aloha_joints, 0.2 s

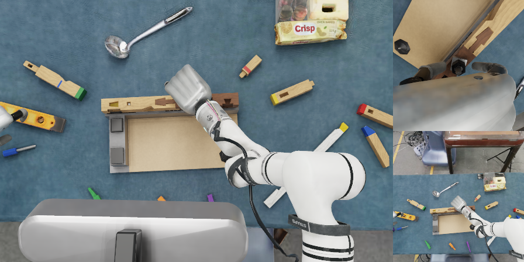R joints 92 -82 -6 -89 -21 42 -42, 460 -16 129, -2 1 -100, 72 69 0, 45, tips 3 94 124, -9 132 148, -17 78 93, -35 75 87, -51 83 81. L joints -33 -49 4 -70 119 68 -26, 373 368 213, -1 -28 -96, 75 -64 18, 40, tips -1 87 125, 19 123 151, 18 80 75, 34 84 73, 51 87 68. Camera 226 -42 1136, 15 0 -99, 0 -100 0
[-0.571, -0.855, 0.065, -1.229, 2.078, 1.190, -0.456, 0.40, -0.001, 0.087, 0.125, 0.019, 0.123, 0.151, 0.018, 0.080, 0.075, 0.034, 0.084, 0.073, 0.051, 0.087, 0.068, 1.602, -1.440, -0.098, -1.558, -0.366, 0.729, -0.731, 0.42, 0.003, 0.094, 0.124, -0.009, 0.132, 0.148, -0.017, 0.078, 0.093, -0.035, 0.075, 0.087, -0.051, 0.083, 0.081]

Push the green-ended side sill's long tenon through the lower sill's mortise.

[-0.571, -0.855, 0.065, -1.229, 2.078, 1.190, -0.456, 0.42, -0.001, 0.087, 0.124, 0.019, 0.122, 0.151, 0.018, 0.080, 0.075, 0.034, 0.084, 0.073, 0.051, 0.087, 0.068, 1.592, -1.425, -0.097, -1.554, -0.391, 0.718, -0.729, 0.40, 0.003, 0.094, 0.124, -0.009, 0.132, 0.148, -0.017, 0.078, 0.093, -0.035, 0.075, 0.087, -0.051, 0.083, 0.081]
